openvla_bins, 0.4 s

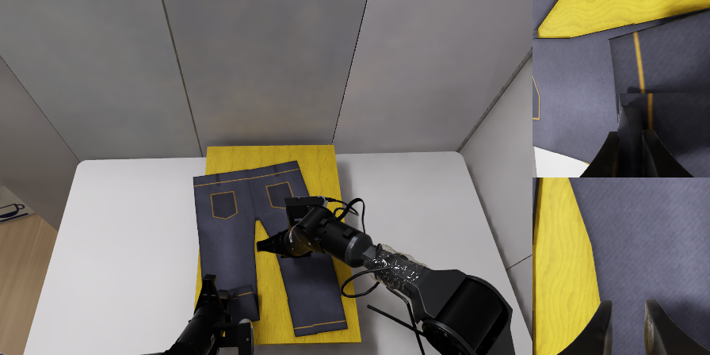R 50 160 849, -17 33 93, 98 -6 20, 16. L -90 252 785, 21 -21 96, 1 98 21, 11. Camera 941, 0 -53 -85

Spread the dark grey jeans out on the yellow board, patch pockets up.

92 128 134 126 114 126 40 128 129 123 145 127 130 0
